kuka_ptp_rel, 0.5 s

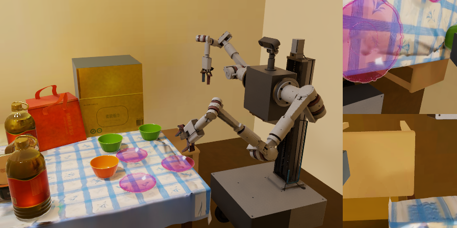R joints 87 27 -52 -117 131 102 -137, 253 -472 294, 2 3 -100, 1 100 3, 78. L joints -142 -74 106 -83 -67 99 -48, 725 254 207, 19 -69 -70, 16 -68 71, 78. Torso joints 387. Base. Camera 1252 1640 905, -31 -89 -34, -94 33 0

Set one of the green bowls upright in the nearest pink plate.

SET_base({forward 20.0, left 15.4, turn_left 0.00})
